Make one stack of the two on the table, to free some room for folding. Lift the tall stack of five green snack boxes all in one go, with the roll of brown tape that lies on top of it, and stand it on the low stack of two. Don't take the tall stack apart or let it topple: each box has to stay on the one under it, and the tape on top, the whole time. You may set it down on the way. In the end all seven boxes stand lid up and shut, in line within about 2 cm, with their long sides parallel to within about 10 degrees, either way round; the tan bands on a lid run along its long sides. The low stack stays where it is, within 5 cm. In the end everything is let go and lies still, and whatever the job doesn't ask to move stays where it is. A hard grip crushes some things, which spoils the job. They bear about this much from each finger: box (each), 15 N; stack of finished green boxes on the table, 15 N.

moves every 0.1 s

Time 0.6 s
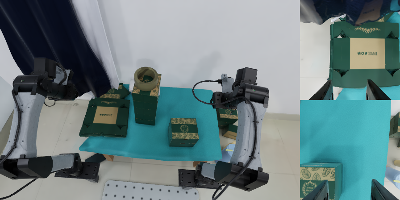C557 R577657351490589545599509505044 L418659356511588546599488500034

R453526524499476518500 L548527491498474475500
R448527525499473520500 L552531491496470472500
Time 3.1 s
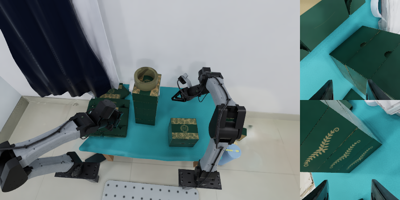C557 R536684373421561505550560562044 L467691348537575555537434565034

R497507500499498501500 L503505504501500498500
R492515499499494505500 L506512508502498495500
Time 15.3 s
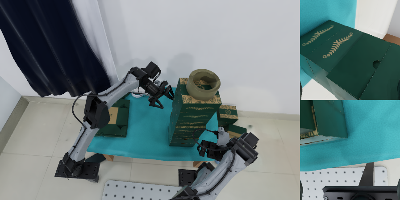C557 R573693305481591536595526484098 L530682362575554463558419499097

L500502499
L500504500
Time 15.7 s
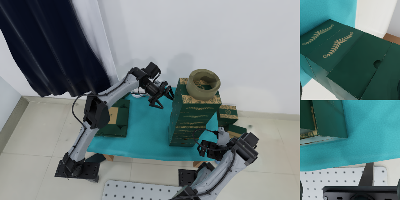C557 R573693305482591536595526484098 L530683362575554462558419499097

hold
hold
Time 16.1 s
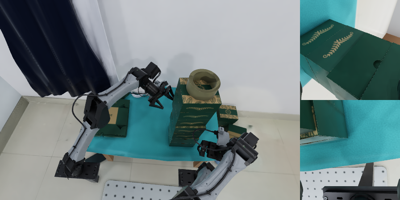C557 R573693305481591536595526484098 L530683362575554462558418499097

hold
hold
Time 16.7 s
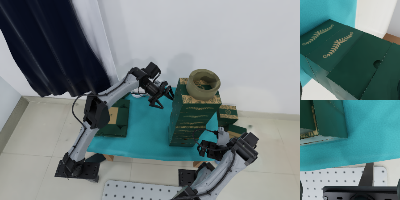C557 R573693305481591536595526485098 L530683362575554462558418499097

done
